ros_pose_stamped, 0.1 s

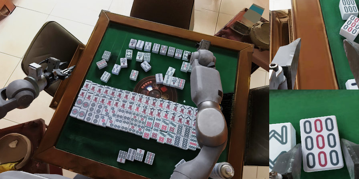R 841 -296 -3, 58 -1 -81, -1 -100 0, 42. L 549 300 131, 81 -14 -57, -17 -99 0, 44. Camera 148 -132 992, 38 10 -92, 26 -96 0
right_pose: {position: {x: 0.8410, y: -0.2964, z: -0.0034}, orientation: {x: 0.952, y: -0.002, z: 0.306, w: 0.002}}
right_gripper: {position: 0.0418}
left_pose: {position: {x: 0.5485, y: 0.3004, z: 0.1306}, orientation: {x: 0.884, y: -0.076, z: 0.460, w: 0.039}}
left_gripper: {position: 0.0438}

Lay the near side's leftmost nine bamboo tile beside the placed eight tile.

right_pose: {position: {x: 0.8420, y: -0.2962, z: 0.0011}, orientation: {x: 0.952, y: -0.001, z: 0.307, w: 0.004}}
right_gripper: {position: 0.0411}
left_pose: {position: {x: 0.5487, y: 0.3006, z: 0.1308}, orientation: {x: 0.884, y: -0.075, z: 0.461, w: 0.039}}
left_gripper: {position: 0.0445}
